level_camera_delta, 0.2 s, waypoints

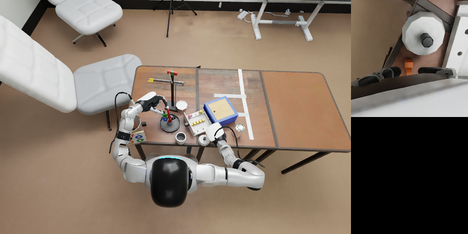R 229 1036 438, 13 98 13, -44 -6 90, 28, tips -20 114 170, -21 153 173, -20 111 95, -39 113 88, -57 125 83. L -56 902 553, 77 59 -22, 31 -5 95, 27, tips 5 115 170, 5 155 172, 13 112 98, 34 115 95, 53 125 92. Camera 1067, 0 87 49, 100 0 0

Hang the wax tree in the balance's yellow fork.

R498506500502499497499t500500500i500500500l500500500 L500500500500500500503t500500500i500500500
